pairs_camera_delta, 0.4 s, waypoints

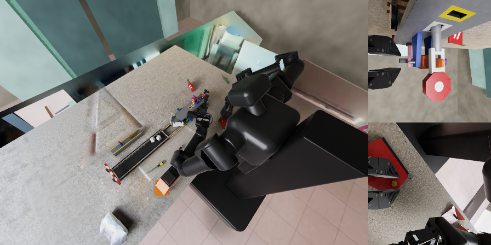R 310 -37 1107, -29 91 29, -95 -23 -23, 25. L 179 -202 1135, 26 -83 50, -1 -51 -86, 25. Camera 996, -1 -52 -85

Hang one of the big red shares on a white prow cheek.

R: position x=-7 y=+25 z=+5 rotation rx=-0.4 ry=-0.1 rz=-0.1 grip=-1 | L: rotation rx=+0.0 ry=+0.0 rz=+0.1
